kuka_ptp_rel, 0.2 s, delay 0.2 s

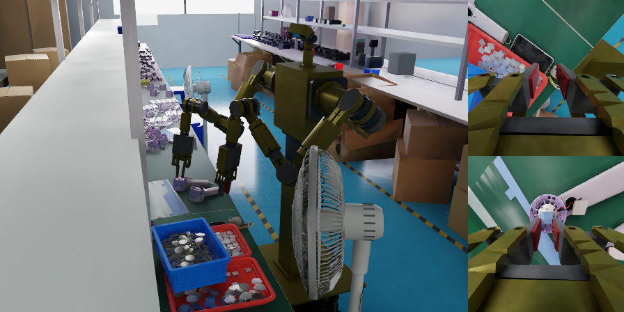R joints -57 96 -131 90 13 -113 -18, 519 -251 83, 14 -1 -99, -88 46 -13, 17. L joints -127 -96 142 -107 -30 122 -8, 436 162 160, 11 -12 -99, -87 -50 -3, 27. Camera 949 1676 891, -32 -88 -34, -94 34 0

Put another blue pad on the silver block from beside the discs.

R: PTP_REL {A1 -0.04, A2 -0.01, A3 -0.06, A4 -0.16, A5 -0.02, A6 0.24, A7 -0.02}
R: GRIP(16.0)
L: GRIP(27.4)
